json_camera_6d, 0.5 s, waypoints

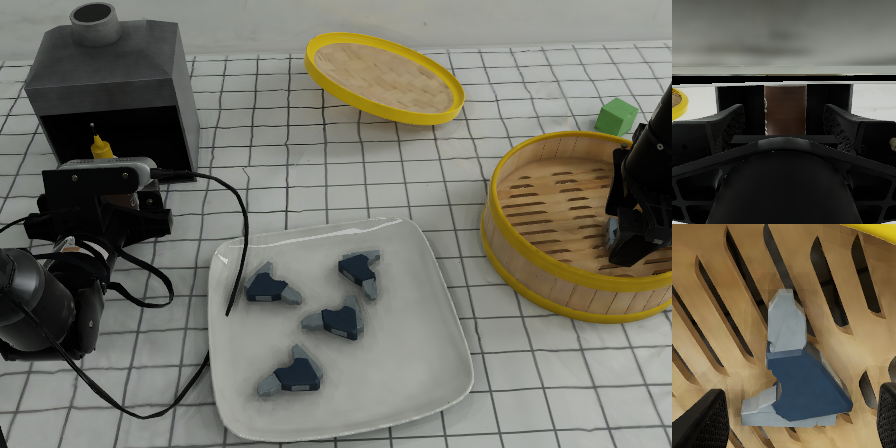R 290 6 639, -8 66 74, -23 71 -66, 62. L -244 -41 704, -3 -57 82, -100 3 -2, 74. Camera 527, -1 -68 -74
{"right": {"position": [0.290, 0.006, 0.639], "rotation": [0.970, 0.223, -0.097, -0.230, 0.714, -0.661], "gripper": 0.062}, "left": {"position": [-0.244, -0.041, 0.704], "rotation": [0.017, 0.824, 0.567, -0.999, 0.033, -0.018], "gripper": 0.074}}

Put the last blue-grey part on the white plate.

{"right": {"position": [0.291, 0.009, 0.644], "rotation": [0.972, 0.217, -0.094, -0.224, 0.718, -0.659], "gripper": 0.062}, "left": {"position": [-0.244, -0.041, 0.704], "rotation": [0.018, 0.823, 0.568, -0.999, 0.034, -0.017], "gripper": 0.074}}
